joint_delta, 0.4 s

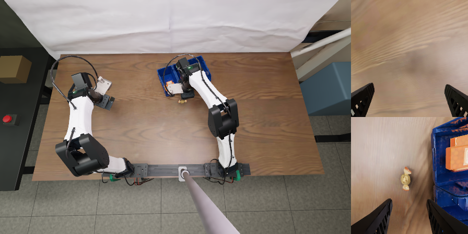R joints 24 128 110 -68 -6 -77, 405 -48 99, 3 13 -99, 98 20 6, 48. L joints 19 95 73 -44 0 45, 364 385 152, 38 15 -91, -35 -89 -29, 93. Camera 24 -4 913, 29 1 -96, -1 -100 -1

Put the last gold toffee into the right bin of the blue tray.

R509537477535512527501 L500500500500500500501
